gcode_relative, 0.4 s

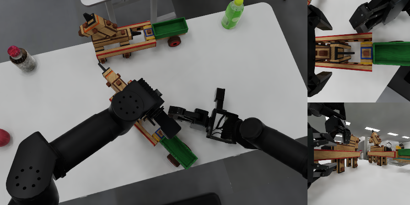R 460 -72 80, 50 87 0, 0 0 -100, 49. L 486 24 107, 12 7 -99, -50 87 0, 106. Camera 239 46 1045, 27 -7 -96, -25 -97 0

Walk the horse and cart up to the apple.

T1 G91 G1 X-0.7 Y-4.5 Z-0.1 A0.0 B0.0 C0.0 S49.9
T2 G91 G1 X1.6 Y1.2 Z-11.4 A0.0 B0.0 C0.0 S106.6
